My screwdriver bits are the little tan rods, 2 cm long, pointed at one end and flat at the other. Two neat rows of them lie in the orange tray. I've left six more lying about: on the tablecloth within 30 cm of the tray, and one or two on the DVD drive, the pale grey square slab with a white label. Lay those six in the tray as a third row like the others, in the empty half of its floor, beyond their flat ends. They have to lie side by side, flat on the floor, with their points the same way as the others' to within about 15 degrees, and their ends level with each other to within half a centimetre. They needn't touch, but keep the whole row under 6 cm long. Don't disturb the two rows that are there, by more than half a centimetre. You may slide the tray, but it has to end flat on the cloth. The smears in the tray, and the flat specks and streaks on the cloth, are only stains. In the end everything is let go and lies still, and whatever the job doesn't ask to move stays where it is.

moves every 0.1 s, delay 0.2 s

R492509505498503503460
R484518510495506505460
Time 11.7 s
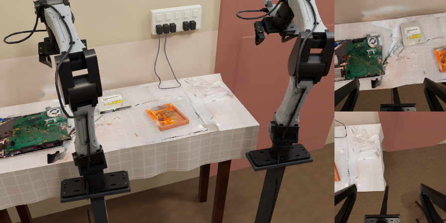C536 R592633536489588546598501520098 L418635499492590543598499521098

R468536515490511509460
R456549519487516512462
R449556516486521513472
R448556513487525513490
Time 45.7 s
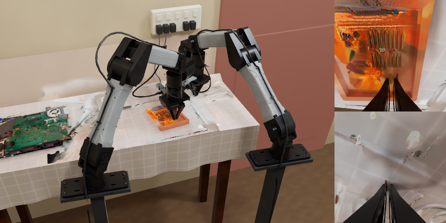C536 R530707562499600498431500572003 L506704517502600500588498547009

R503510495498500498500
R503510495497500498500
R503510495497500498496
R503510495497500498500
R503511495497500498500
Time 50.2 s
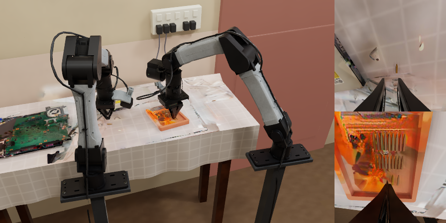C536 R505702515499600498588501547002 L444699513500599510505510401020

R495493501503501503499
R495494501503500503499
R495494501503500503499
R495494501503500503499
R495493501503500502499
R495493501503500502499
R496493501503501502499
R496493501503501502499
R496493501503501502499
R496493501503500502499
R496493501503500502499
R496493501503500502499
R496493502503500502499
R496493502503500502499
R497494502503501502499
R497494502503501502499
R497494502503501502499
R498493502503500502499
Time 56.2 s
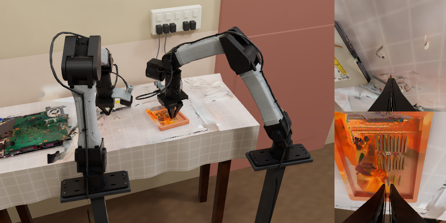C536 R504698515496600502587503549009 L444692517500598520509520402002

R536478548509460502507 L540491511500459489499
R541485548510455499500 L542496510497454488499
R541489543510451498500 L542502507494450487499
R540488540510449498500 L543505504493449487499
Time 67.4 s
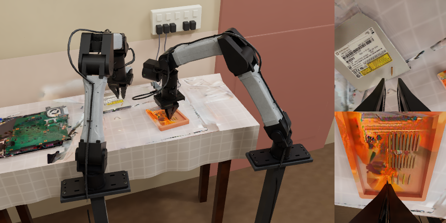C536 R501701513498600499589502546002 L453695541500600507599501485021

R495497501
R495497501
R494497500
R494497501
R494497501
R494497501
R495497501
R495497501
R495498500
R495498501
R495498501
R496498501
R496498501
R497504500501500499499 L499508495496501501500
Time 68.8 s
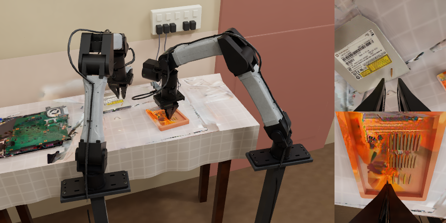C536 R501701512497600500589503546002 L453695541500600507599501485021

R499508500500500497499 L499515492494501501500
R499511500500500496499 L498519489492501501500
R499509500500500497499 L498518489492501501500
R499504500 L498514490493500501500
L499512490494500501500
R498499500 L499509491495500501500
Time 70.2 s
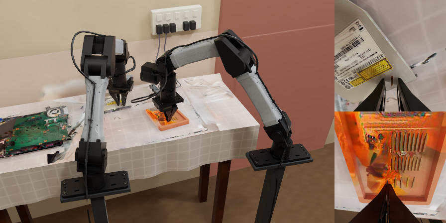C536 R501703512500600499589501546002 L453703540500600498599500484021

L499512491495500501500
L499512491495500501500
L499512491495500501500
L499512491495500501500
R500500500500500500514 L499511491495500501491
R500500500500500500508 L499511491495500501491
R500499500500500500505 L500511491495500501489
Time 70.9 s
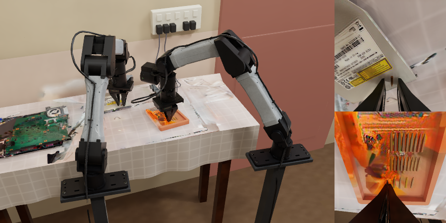C536 R501703512500600499589500546004 L452703540499600498599500484017

L501511491495500501494
L501512491495500500500
L501511491495500501500
L501512491495500501500
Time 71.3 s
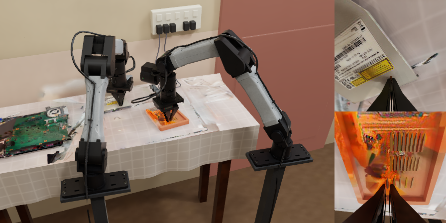C536 R501703512501600499589500546009 L452703540499600498599500485003

L501511491495500501500
L501511491495500501496
L501511491495500501500
L501511491495500501500
L501511491495500501500
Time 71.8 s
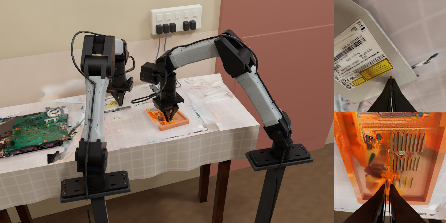C536 R501703512501600499589500546009 L452703540499600498599500485002

L501511491495500501500
R497485501502500504500 L501511491495500501499
R494470503504500508500 L501511491495500501499
R499462508505500509500 L501483496503500500499
R504454513506500511500 L502454502511500499499
R524452524506500510512 L506447502513506500499
R543458533505500507512 L511441502515512500499
R561469538504500504508 L520449498512524502499
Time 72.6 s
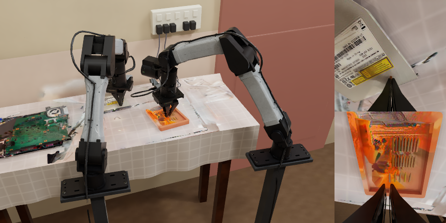C536 R501694514493600503588505546014 L452699540499600501599501484002

R565476536504499502500 L528463492508535504499
R567481527504496501500 L535476487504543507499
R565482522505495501500 L535481484503546508499
R566482517506494502500 L531481483502547509499
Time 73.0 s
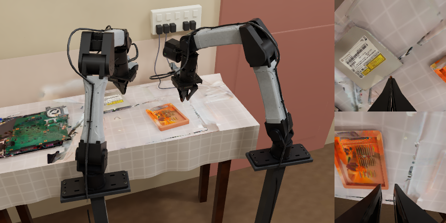C536 R519687526492600506591505542021 L458689541501599510593503464002

R566482514507495502500 L528480483503547509499
R561483509507495502500 L527480483503547509499
R554485506508495502500 L527481482502548508499
R544488502507494502500 L527481481502548508499
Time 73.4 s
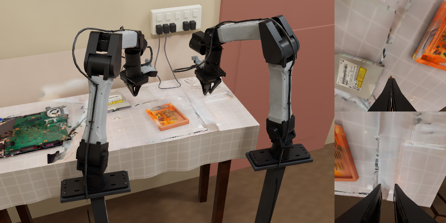C536 R541683531493599508591503542021 L469690537499600509567508426002

R537490499507494502500 L526482480502548508499
R528492499506495502500 L526482479502548509499
R522493498506496502500 L525481478502548509499
R512495500505496502500 L525481478501548508499
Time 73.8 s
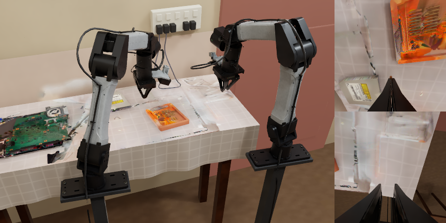C536 R557680531493599512590501543021 L480689532496599509519510402002

R506496500504497502500 L523482477501548508499
R502497501503497502500 L522482477500548508499
R502498501503498502500 L522482476500548508499
R501498501503499502500 L521487476499547509499
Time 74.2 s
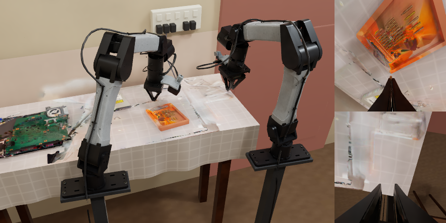C536 R560679530493599514589500545021 L490689526494599510472508404002

R502498501503499502500 L519491475498546509499
R502498501503499502500 L515500475495542510499
R501497501503499502500 L511508476493538510499
R502498501503500502500 L505518479491530511499
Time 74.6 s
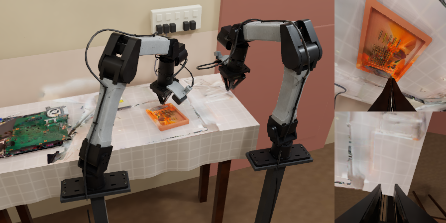C536 R560679531493599514589500546021 L498690520491599510433502426002

R502498501503500502500 L501528480489524512499
R501498501503500502500 L496529482489517511499
R502498501503500502500 L494523484491511509499
R501498501503500502500 L494510487495507506499
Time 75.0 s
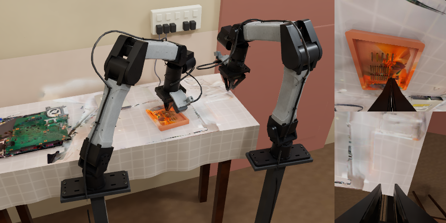C536 R560679531493599514589500546021 L501696516486599506417492444002

R501498501503499502500 L496501490497504504499
R501498501503499502500 L497498491498503503499
R501498501503500502500 L497498491498502503499
R501498501503500502500 L497498491498502503499
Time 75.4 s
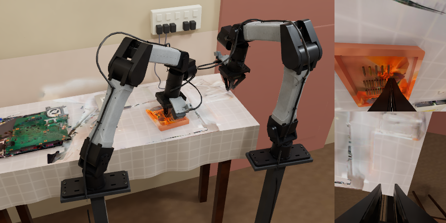C536 R560679531493599514589500546021 L500700515483598503415486450002

R501498501503500502500 L497498491498502503499
R502498501503500502500 L497498491498502503499
R502498501503499502500 L497498491498502503499
R501497500502499502500 L497498491498502503499
R501497501502500502500 L497498492499502503499
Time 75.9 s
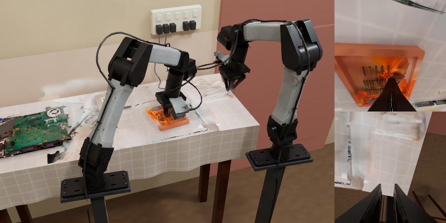C536 R560679531493599514589500546021 L500700515482598503414486450002

R501497501502500502500 L497498494
R501497501502500502500 L497497496
R501497501502500502500 L498496498
R501497501502500502500 L499497499
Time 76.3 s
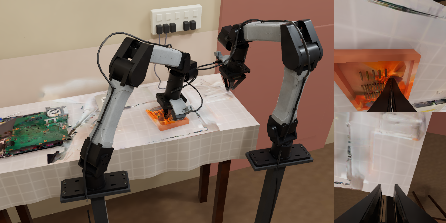C536 R560679531493599514589500546021 L499701513480598502414483452002

R501497501502500502500 L499496499
R500497500 L499496499
L499496499
L499496499
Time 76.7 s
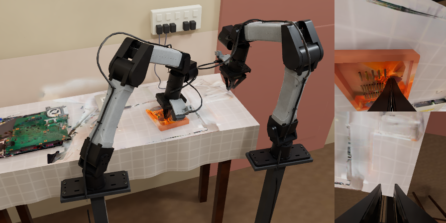C536 R561678531492598516589500545021 L499701513480598502414483452002

L499496499
L499496499
L499496499
L500496499
L500496500
L501496500
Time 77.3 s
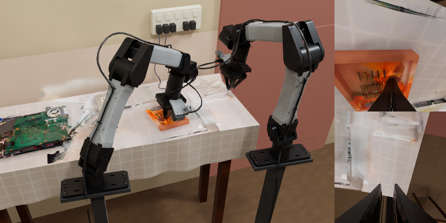C536 R561678531492598516589500546021 L499701512479598501414482452002

L501496501
L500499500500500499499
L500502500499500500499
L500504500
L500507501499499501499
L499509500
L499509500
L499509501
L500508501
L501507502
L501507502
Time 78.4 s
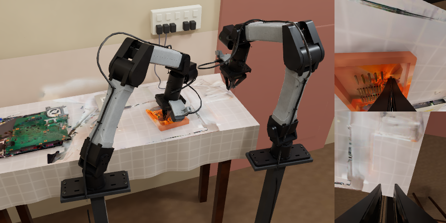C536 R561678531491598516589500546021 L498701512479598500414481452002

L501507502
L500507502
L501507502
L501507502
L501507502
L501507502
L501507502
L501506502
L501503503
L502500503
L502499503
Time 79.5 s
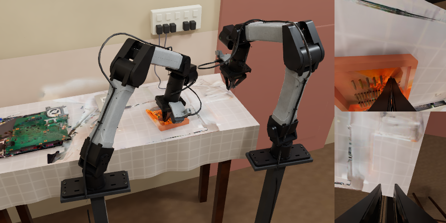C536 R561678531491598516589500546021 L498703511477597499414479453002

L502499503
L502499503
L502499503
L502499503
L501499503
L501499502
L501499502
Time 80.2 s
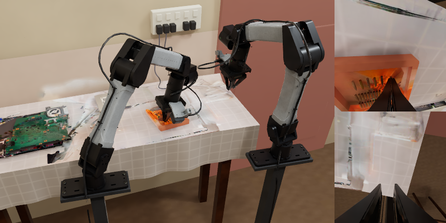C536 R561678531491598516589500546021 L498704512478597499414480453002

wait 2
L500499501500500500514
L500499500500500500508
L500499500500500500505
hold
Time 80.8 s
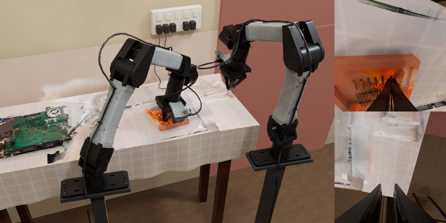C536 R561678531491598516589500546021 L498704512478597499414480452008

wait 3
L502487502503500498500
L504474504506500495500
L505456507510500492500
L507439509514500488500
L506436508515500488540
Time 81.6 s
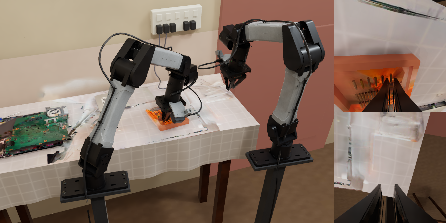C536 R561678531491598516589500546021 L499702512479598501414482452009

L505444505513500489540
L502466502508500494540
L501482501504500497522
L500489500502500498513
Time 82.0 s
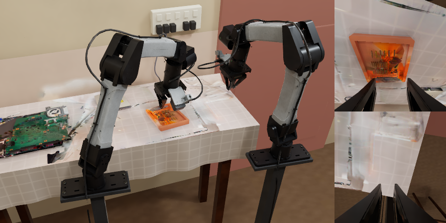C536 R561678531491598516589500546021 L500686514489598514413497451057

L501490500
L501490500
L501490500
L501490500
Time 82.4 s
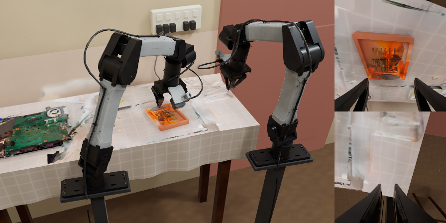C536 R561678531491598516589500546021 L500686514489598514413497451069

L500490500
L501490500
L501490500
L501491500
L501491500
L501491501
L501491501
L501491500
L501491500
L501491500
L501491500
L501491501
L501492500
L501495500
L501498500
hold
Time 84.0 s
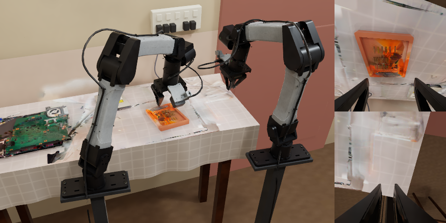C536 R561678531491598516589500546021 L500684514490598515413499451069

hold
hold
hold
hold
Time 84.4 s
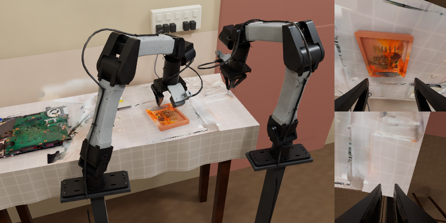C536 R561678531491598516589500546021 L500684514490598515413499451069

hold
hold
hold
hold
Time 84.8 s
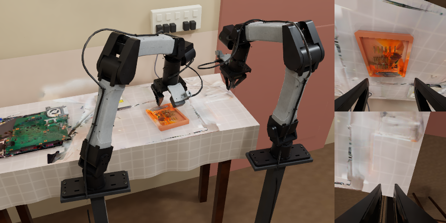C536 R561678531491598516589500546021 L500684514490598515413499451069

hold
hold
hold
hold
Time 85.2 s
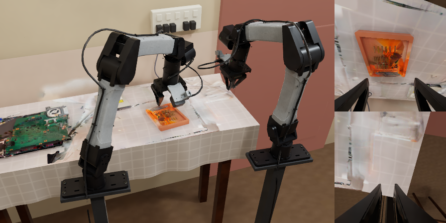C536 R561678531491598516589500546021 L500684514490598516413499451069

done
